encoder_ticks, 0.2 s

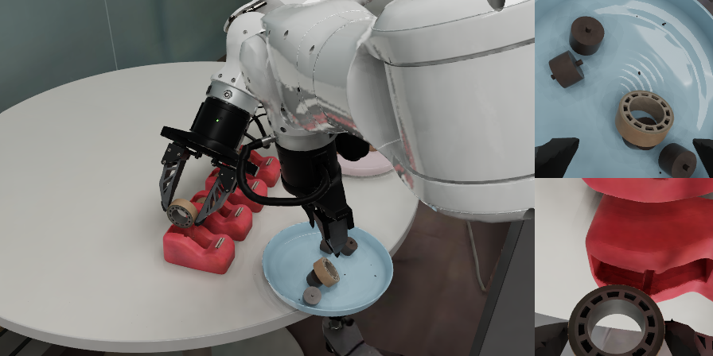R joints -19 -78 -7 -65 -139 -22 -25, 503 165 79, 23 63 -75, -96 4 -26, 41. L joints 9 -32 14 -114 1 6 -70, 299 163 86, -13 -12 -98, -66 75 -1, 56. Camera 192 712 562, 26 -78 -57, -95 -32 0
1837,1155,1964,1304,461,1801,1759,41,2151,1685,2202,753,2056,2115,1250,56

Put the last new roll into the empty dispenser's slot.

1826,1149,1960,1318,458,1811,1763,0,2159,1668,2223,770,2099,2028,1257,55
